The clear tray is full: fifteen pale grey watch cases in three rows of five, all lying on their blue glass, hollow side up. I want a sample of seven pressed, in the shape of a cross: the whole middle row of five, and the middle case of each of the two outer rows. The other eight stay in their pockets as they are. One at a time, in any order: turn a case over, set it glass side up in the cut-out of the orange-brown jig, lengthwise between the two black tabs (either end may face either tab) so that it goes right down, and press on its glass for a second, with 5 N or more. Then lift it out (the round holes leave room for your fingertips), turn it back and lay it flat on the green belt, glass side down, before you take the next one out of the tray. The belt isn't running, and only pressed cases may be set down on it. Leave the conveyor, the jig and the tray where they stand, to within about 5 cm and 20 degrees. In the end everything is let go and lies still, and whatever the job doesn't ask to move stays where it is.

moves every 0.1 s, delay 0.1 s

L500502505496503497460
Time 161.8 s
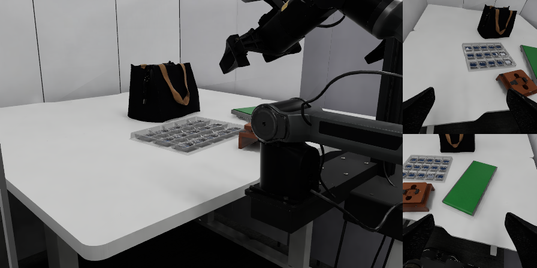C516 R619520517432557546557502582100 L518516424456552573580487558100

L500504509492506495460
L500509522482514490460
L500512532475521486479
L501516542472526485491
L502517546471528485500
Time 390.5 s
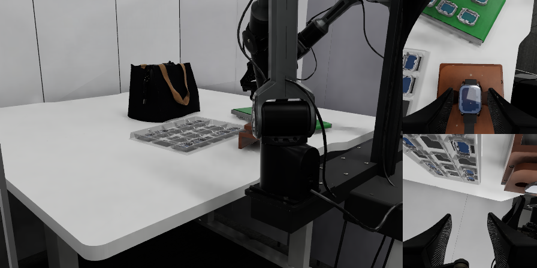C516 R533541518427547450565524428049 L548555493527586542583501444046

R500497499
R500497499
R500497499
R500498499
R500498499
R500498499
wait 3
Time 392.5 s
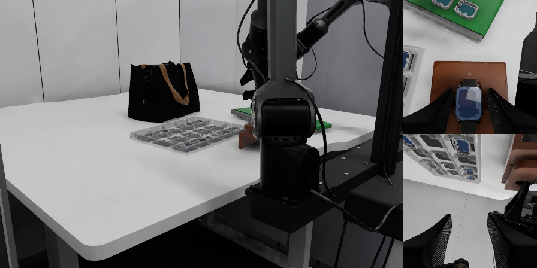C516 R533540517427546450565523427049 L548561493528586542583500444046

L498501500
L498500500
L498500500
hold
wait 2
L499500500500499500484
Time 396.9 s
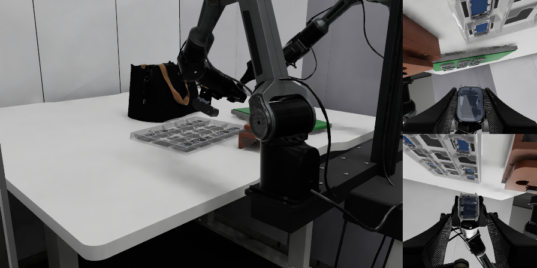C516 R533540517427546450565523427050 L527547514559545567436476573036

L502499500
hold
hold
hold
R495501497499499501500
R489502493497499501500
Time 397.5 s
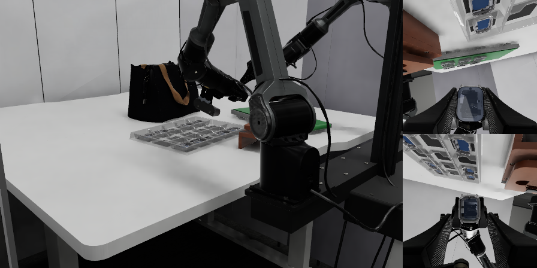C516 R533540517427546450565524427050 L527547514560544567436477573036

R486504491
R487509490
R491510493
R494510496
R496509500
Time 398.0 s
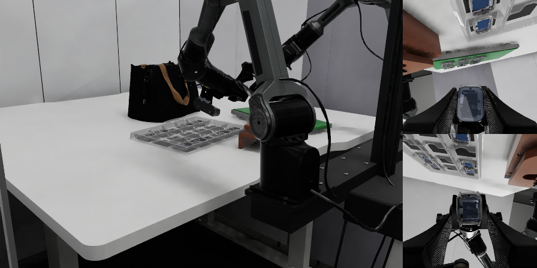C516 R529540513427543447566522428050 L527547514560544567436477573036

R497508502
R498507503
R499507503
R499507503
R499506503
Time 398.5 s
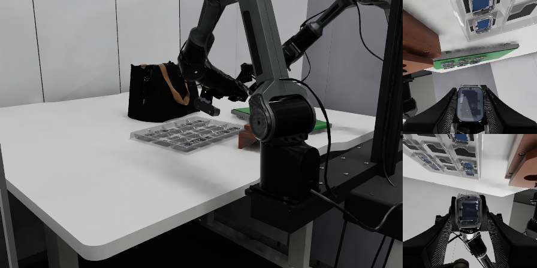C516 R528541513427543447565522427050 L527547514560544567436477573036

R500504502501501500481
R500502501501500500481
R500501500500500500490
R500501500500500500495
R500501500500500500495
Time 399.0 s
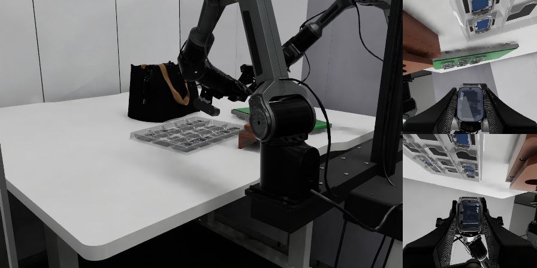C516 R528542513427544448565522427037 L527547514560544567436477573036

R500500500500500500495
R500500500500500500505
hold
hold
hold
L501500500500500500514
L501499500500500500509
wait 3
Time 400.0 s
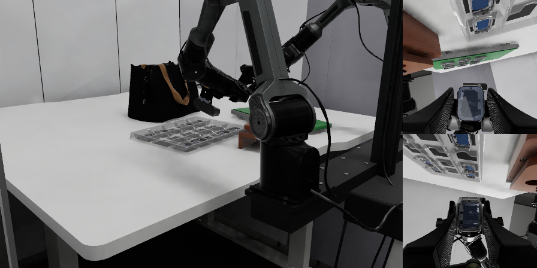C516 R528542514427544448565523427037 L527547514560544567436477573045

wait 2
R504498502 L498498498
R507496504 L496497495
R514494512507495499500 L491494490
R522491517514490499500 L486491485
R523495523527484498500 L480487478
R520498525536479497500 L476485473
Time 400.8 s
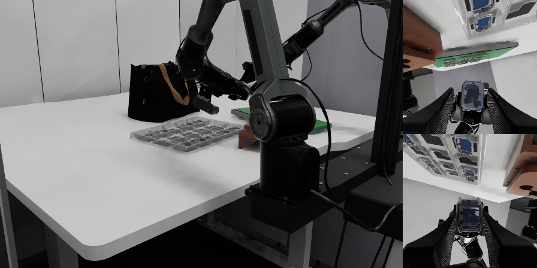C516 R532541518431551449571531436037 L525544511560543567436477573045

R516503530541478495500 L480488475
R514508535544478494500 L485492480
R513511540545480492500 L492496488
R512512544546481492500 L496499493
R512513549546482491500 L497500495
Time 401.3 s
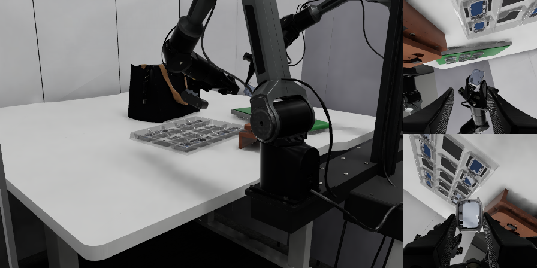C516 R538545530452581467588546486037 L519540505560543567436477573045

R512513555546482490500 L498501496
R512514561545483489500 L498501497
R513516564545483487500 L498501497
R514521568542484486500 L498501497
R513523570540484486500 L498500498
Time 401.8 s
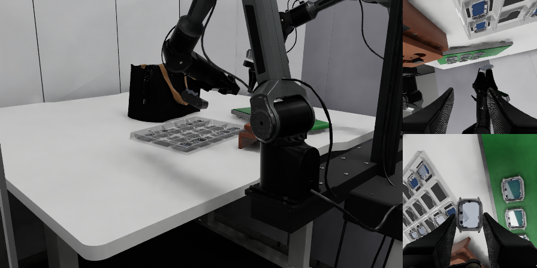C516 R544552552471595510592524532037 L519540504561543567436477573045

R511526562532487489500
R510528552525490491500
R507531532514495494500
R505532518508498497500
R502526509504499500500
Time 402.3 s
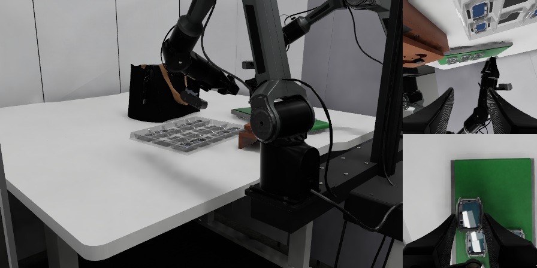C516 R548564568481592535588500548037 L519540504560544567436477573045

R501520505
R501511505
R501505505
R502501504
R502501504
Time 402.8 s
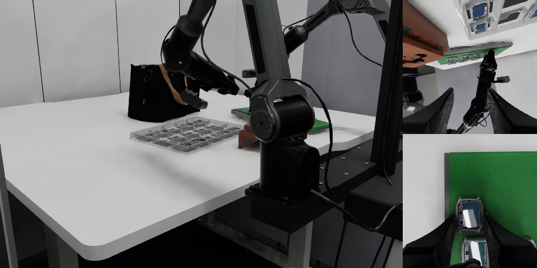C516 R548569569480591536588501548037 L519540504560544567436477573045

R502501504
R502501504
R502501504
R502501503
R502501503
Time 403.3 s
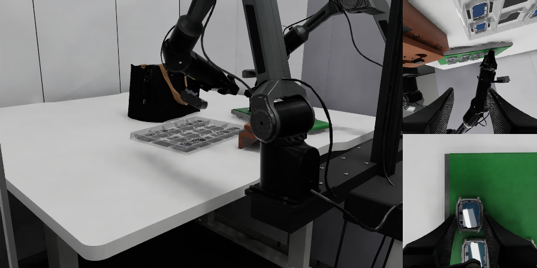C516 R548569569479591536587501549037 L519540504560544567436477573045

R502501503
R502500502
R502500502
R502501501
R500500498499500499514
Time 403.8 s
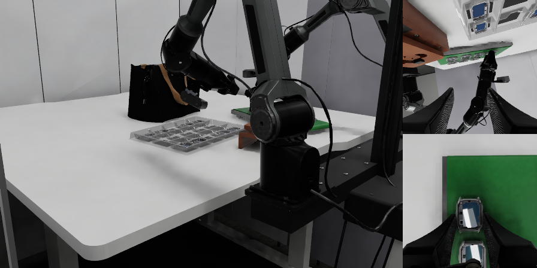C516 R548569570479591537588501548039 L519540504560544567436477573045

R500499497499500499508
R499493497
R499485497
R498474498
R496462498
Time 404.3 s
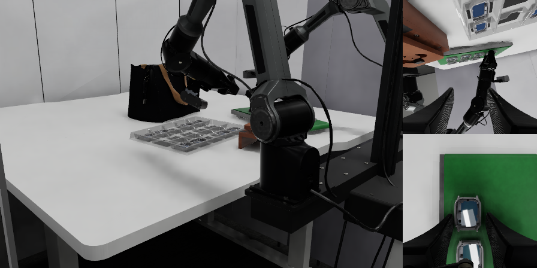C516 R549568570481591536587499549045 L519540504560544567436477573045

R495456499
R495455498
R496463497
R496471496
R496481496
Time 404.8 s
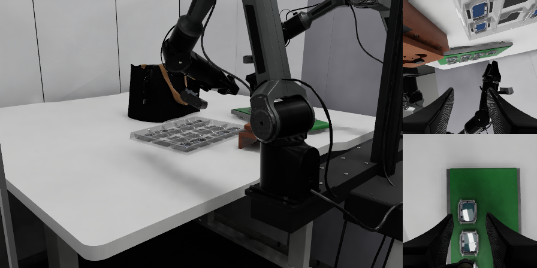C516 R549556571481591537588499548045 L519540504560544567436477573045

R496486496
R495489496
R495490496
R495490496
R495490496
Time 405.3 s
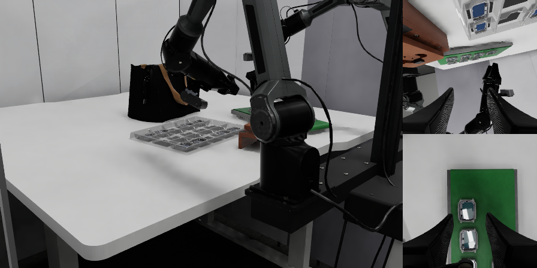C516 R549554571482591536588499548045 L519540504560544567436477573045

R496491497
R497495498
R498498498
R499500498
hold
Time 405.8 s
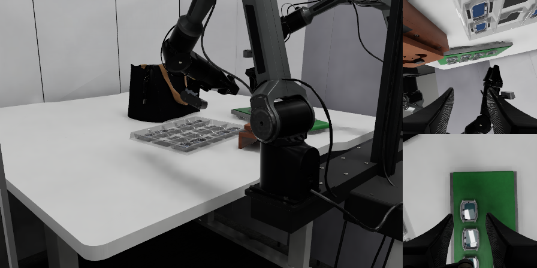C516 R548552570480591536588500548045 L519540504560544567436477573045

hold
hold
hold
hold
hold
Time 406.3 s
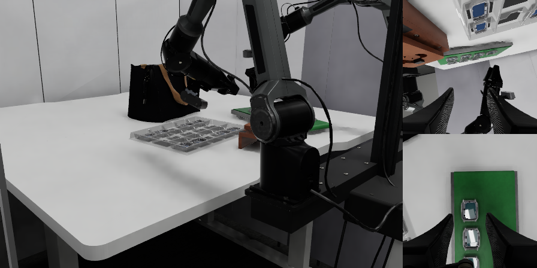C516 R548552570480591536588500548045 L519540504560544567436477573045

hold
hold
hold
hold
hold
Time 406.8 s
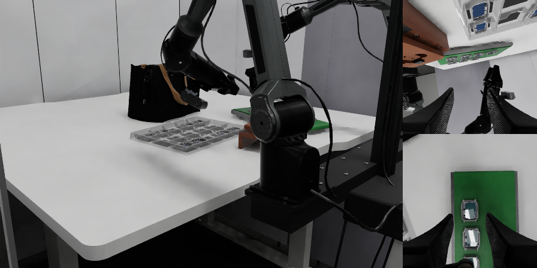C516 R548552570480591536588500548045 L519540504560544567436477573045

hold
hold
hold
hold
hold
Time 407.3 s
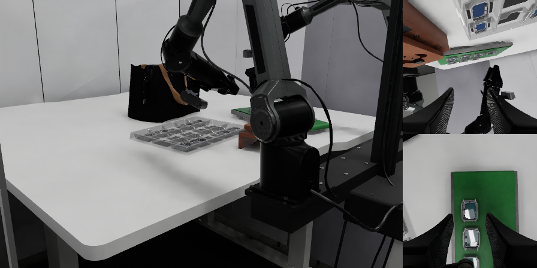C516 R548552570480591536588500548045 L519540504560544567436477573045

done
